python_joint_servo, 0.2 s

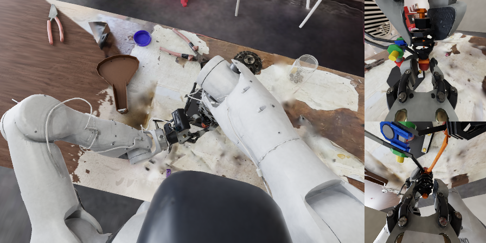R joints 68 -103 -60 -80 127 57 42, 409 -3 199, 3 2 -100, -52 -85 -4, 40. L joints 151 59 -118 -119 -10 18 55, 412 -1 137, 55 -84 -2, -84 -54 -5, 27. Camera 159 27 868, 31 7 -95, 22 -98 0
right.servo_j([1.193, -1.795, -1.053, -1.389, 2.208, 1.001, 0.739])
right.gripper.move(0.040)
left.servo_j([2.630, 1.033, -2.061, -2.086, -0.170, 0.320, 0.961])
left.gripper.move(0.027)

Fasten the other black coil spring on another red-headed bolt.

right.servo_j([1.193, -1.790, -1.055, -1.388, 2.207, 0.996, 0.743])
right.gripper.move(0.051)
left.gripper.move(0.000)
